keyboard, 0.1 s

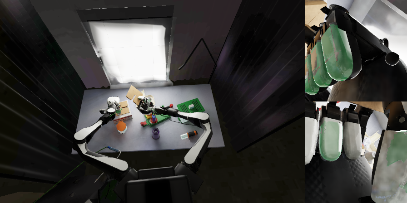R -133 1056 658, -32 -26 91, 55 -83 -5, 7, tips 47 88 66, 47 55 69, 23 73 8, 36 71 -7, 49 71 -22. L -313 1178 626, 38 92 7, -25 2 97, 47, tips 26 -109 77, 27 -35 81, 18 -73 13, 35 -70 1, 50 -70 -13. Camera 1280, -2 86 51, 100 2 0

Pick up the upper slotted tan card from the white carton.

R> d2 r2 s1 k2 e2 j3 x7 L> x3
